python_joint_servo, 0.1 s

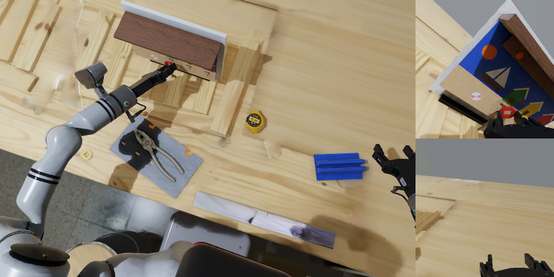R joints 10 112 -47 -116 -131 -89 149, 422 -333 159, 79 19 -58, 26 -96 4, 64. L joints 3 -96 90 95 97 31 -181, 470 264 122, 86 -38 -35, -3 -71 70, 28. Camera 173 51 794, 21 7 -97, 32 -95 0
right.servo_j([0.172, 1.962, -0.817, -2.016, -2.282, -1.561, 2.595])
right.gripper.move(0.064)
left.servo_j([0.056, -1.682, 1.573, 1.657, 1.693, 0.545, -3.158])
left.gripper.move(0.028)

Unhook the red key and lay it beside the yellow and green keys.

left.servo_j([0.075, -1.681, 1.573, 1.673, 1.688, 0.549, -3.155])
left.gripper.move(0.015)
